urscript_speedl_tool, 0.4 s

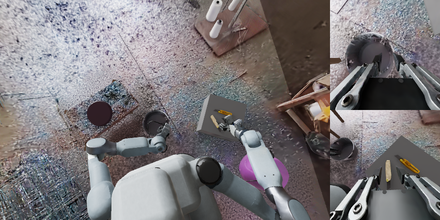R 383 1108 155, -26 85 47, 88 1 48, 42. L 4 1263 124, 15 88 45, 86 11 -49, 31. Camera 1418, 0 98 20, 100 0 0

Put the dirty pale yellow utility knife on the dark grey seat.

halt
